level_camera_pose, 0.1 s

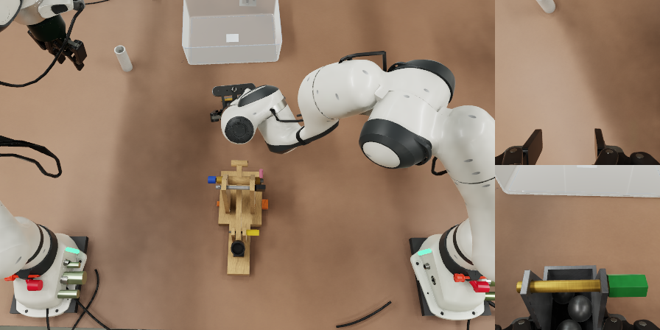R -60 1125 718, -8 74 66, 99 0 12, 54. L -455 823 670, 1 100 0, 91 -1 -41, 54. Camera 1154, -1 91 42, 100 1 0
R485781429492574566599500512054 L386706418501600500591499459054

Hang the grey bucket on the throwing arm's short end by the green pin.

R485781429492574566599500512015 L386706418501600500591499459053
